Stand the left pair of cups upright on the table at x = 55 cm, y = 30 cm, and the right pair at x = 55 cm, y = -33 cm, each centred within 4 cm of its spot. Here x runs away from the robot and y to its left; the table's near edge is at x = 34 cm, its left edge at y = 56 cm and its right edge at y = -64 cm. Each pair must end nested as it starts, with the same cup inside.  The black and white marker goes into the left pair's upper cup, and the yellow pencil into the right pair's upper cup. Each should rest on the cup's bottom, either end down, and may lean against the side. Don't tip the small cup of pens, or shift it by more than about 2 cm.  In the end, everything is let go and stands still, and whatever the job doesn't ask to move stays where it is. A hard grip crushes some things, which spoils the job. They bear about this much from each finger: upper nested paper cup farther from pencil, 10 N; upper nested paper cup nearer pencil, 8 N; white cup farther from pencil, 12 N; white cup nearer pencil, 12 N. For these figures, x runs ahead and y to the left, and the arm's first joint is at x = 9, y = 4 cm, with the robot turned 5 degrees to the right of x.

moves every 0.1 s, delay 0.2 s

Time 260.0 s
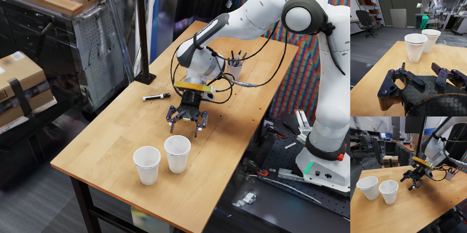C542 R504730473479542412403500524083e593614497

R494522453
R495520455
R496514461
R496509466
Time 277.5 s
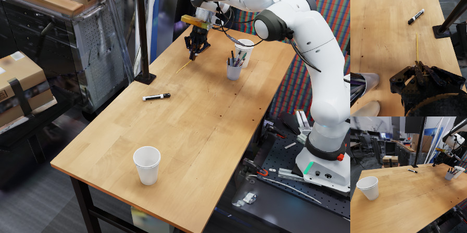C542 R515730599472587459417500556006e589638526

hold
R507489505504498497493
R513477509509496494493
R524456515516494490493
R531439518522493487493
R538429520525492486493
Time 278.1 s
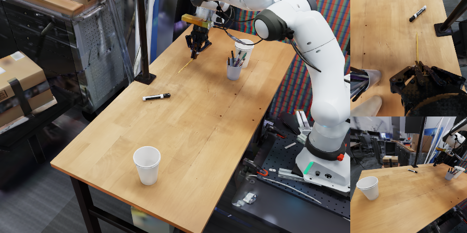C542 R518727601477590462416501554006e590636525

R542428518527492487493
R547433516527492488493
R550439514527491489493
R554445512527491489493
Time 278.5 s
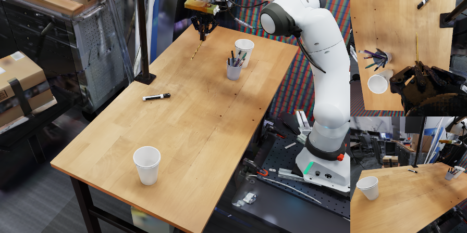C542 R529706610495599486411502546006e592626516

R556448510527490490493
R560453508527489491493
R562457505527488492493
R566469502528488493493
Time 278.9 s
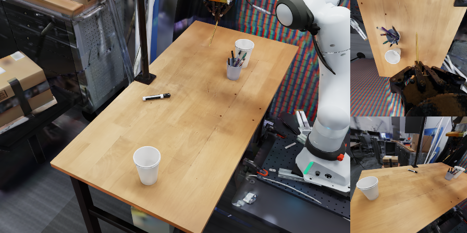C542 R546686618510598516408503540006e601614504

R568479499529487493493
R559504492526486495493
R548525486522486497493
R525549480514488500493
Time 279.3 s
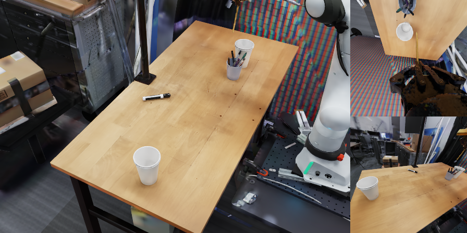C542 R569672626520586547406504534006e617604494

R508563477507491502493
R495569478502493503493
R489568482500494503493
R488560486500495502493
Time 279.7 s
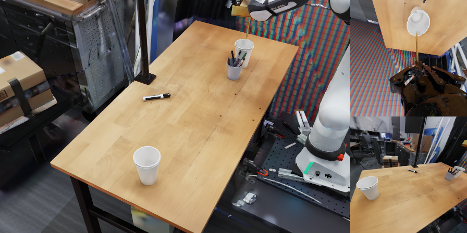C542 R581684623519576562404502527006e629601488

R490553490500496502493
R491540493500497501493
R492531494500497502493
R492519496500497502493
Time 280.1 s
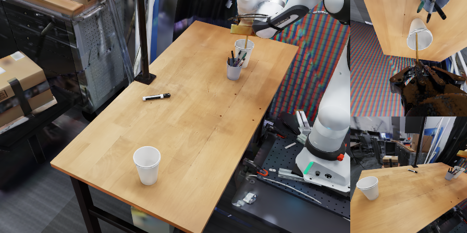C542 R580700619518576562403501526006e626602490

R493511498499496502493
R493507498499496502493
R494505498499496502493
R493505498499496501493
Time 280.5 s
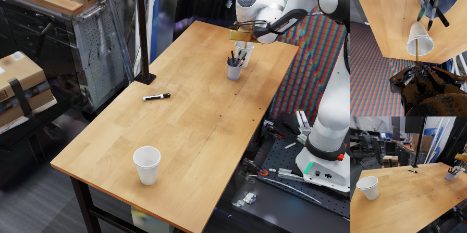C542 R580705619518576562403501526006e624603492

R493506498499496501493
R495505498499497501493
R497505498
R498503499
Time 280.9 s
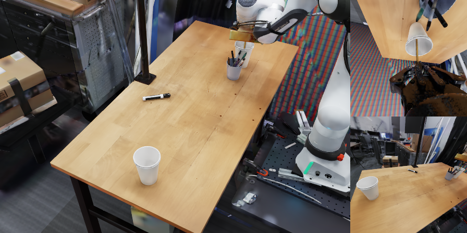C542 R579705619516576563403500525006e624603492

hold
hold
hold
hold
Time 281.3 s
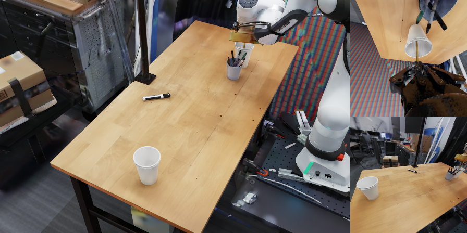C542 R578707618515577562403500523006e623603492

hold
hold
R501499500500500500516
R500498500500500500516
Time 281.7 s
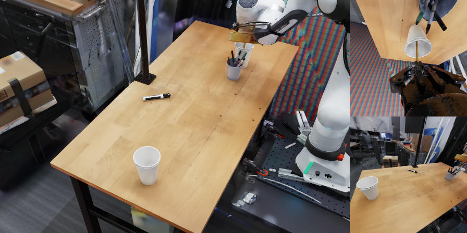C542 R578707618515577562403500523006e623603492

R499489495500500500516
R498480491500500500507
R495466481499500500500
R494455471497501500500
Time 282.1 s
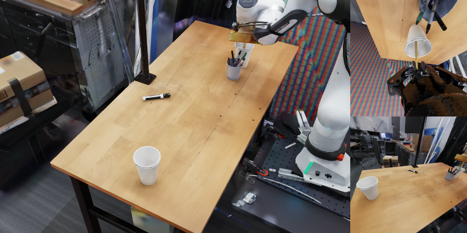C542 R577706618514577563403500522023e624603491

R485457454491501502500
R478464439485501503500
R469480425478501505540
R464492416474500506540
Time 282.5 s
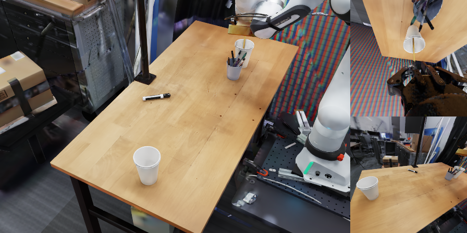C542 R574696612514579560403500523023e630601486

R460502414472500506540
R459507415471500506540
R458510418471500505540
R458511420472500505532
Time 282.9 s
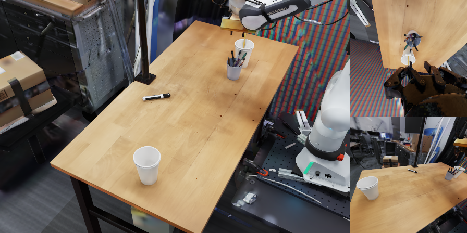C542 R562693589508592539403498523047e636600481

R457513422473500505523
R456515424473500504515
R455518426474500504506
R454520427474501503500
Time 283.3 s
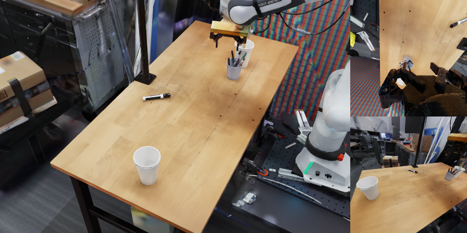C542 R549697565500599512403497522081e635600481

R454522428474501503500
R453523428474500502500
R453523429475500502500
R453524430475500502500
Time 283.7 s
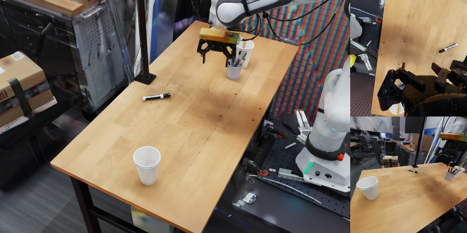C542 R535703542494599487403497523083e630601482

R452524430475500502500
R452524430475500502500
R452525431475500503500
R451525431476500503500
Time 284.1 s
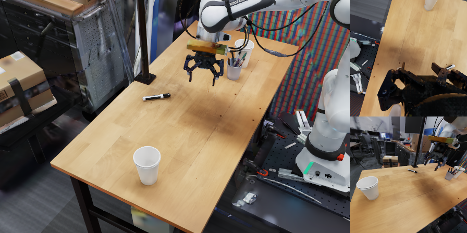C542 R521710521489592463403497523083e620602483

R451525431476499503500
R451524430475499502500
R450523430475499503500
R449523430475499503500
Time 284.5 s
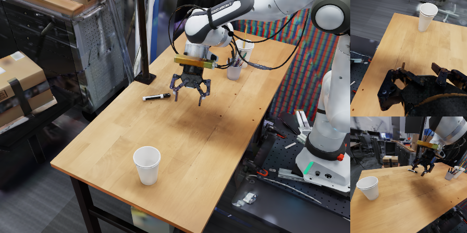C542 R509717502484582445403497524083e609604484

R450522432475499503500
R451521434476499503500
R456518443478499502500
R461515450480499502500
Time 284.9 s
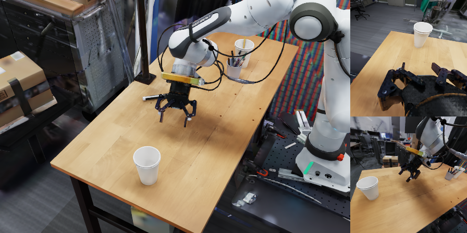C542 R494724477480562425403497524083e593611484

R469509463484499501500
R476505473487499500500
R485501485491499499500
R491498493494500499500
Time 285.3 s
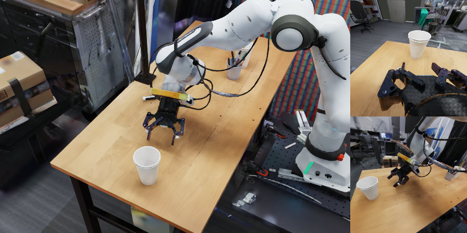C542 R483730462479548415403498523083e582619485

R495496497496500499500
R497495498496500498500
R499496497497500498500
R499497497497500498500
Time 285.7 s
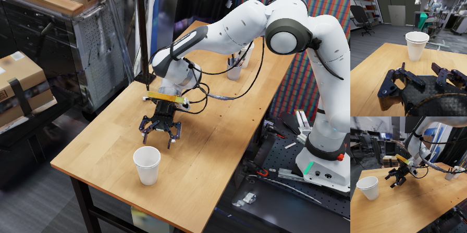C542 R481731460478544413403498523083e579622485

R499498497497500498500
R499499498498500498500
hold
hold
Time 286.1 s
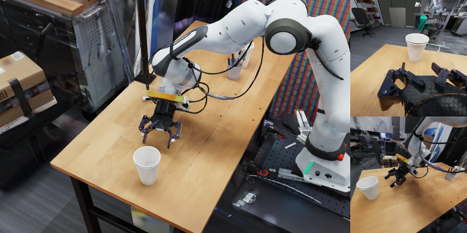C542 R481729460478543412403498523083e579622485

hold
hold
hold
hold
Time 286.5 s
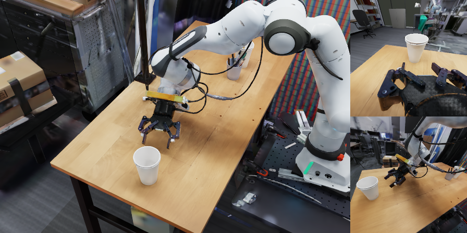C542 R480730459479542412403500523083e578622486

hold
R499505491
R497510483
R494517469
R490524459
R488525456
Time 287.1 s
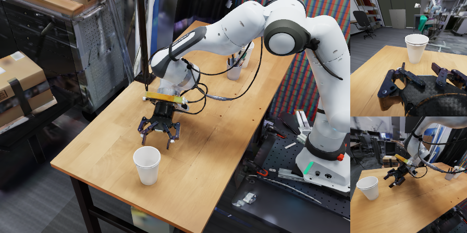C542 R480730457479541411403500523083e577623485

R488524456503500500500
R488519462503500501500
R487514466503501501500
R488511474503502502500
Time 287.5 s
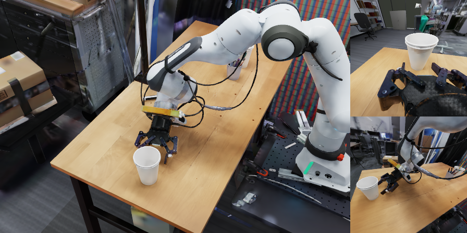C542 R478735444481540410402502522083e574625482

R489509479503502501500
R492508487503501501500
R494507494503501501500
R496505498503502501491
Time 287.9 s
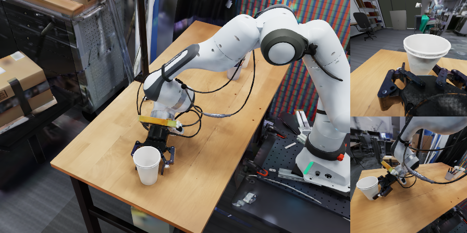C542 R476737435481540410402502522083e573626479

R498504500503502501491
R501498499503502501494
R503492498503501501500
R503483498503501501500
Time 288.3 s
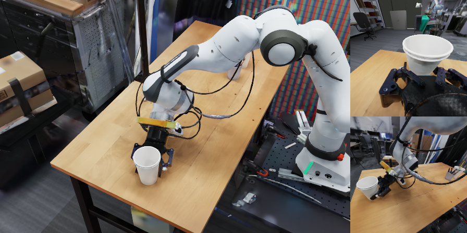C542 R475737434481540410402502522074e572627479

R503474498503501501500
R504468498503501500500
R506466499504501500500
R510472499504501500500
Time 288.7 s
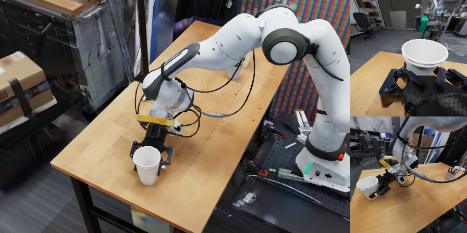C542 R474733434480539410403501522075e574625479

R512479499504500499500
R514490499504499499500
R513497499504499499500
R513501499504499499500
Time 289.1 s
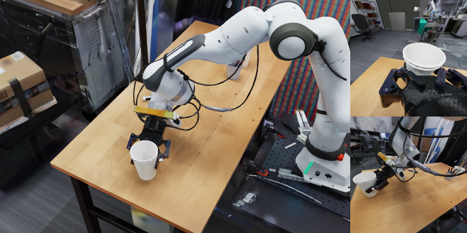C542 R473724434478539411403500524075e578622478

R512503499504499499500
R512502499504499499500
R511501499504499499500
R509500500504500500500
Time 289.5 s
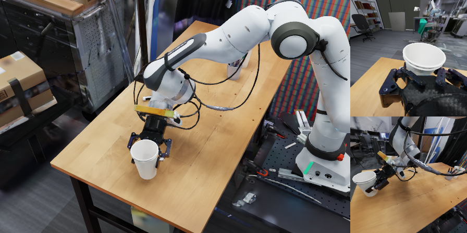C542 R474723433479539411403501524075e579621478

R506500500503500500500
R503500501
hold
R499502501
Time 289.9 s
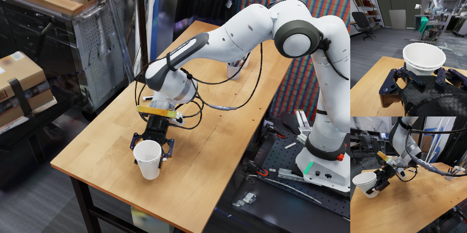C542 R476723433479542411403501523075e580619478

R498502501
R498502501
R498501500
R498501500
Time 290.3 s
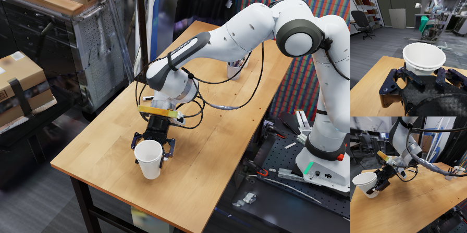C542 R477723433479543412403500523075e581619477

R498501500
R498501500
R498501500
R505502511500503500500
R512503522500505500500
R523503540500509500500
R533500554499513501500
R540496561499515503500
R544493562499516504500
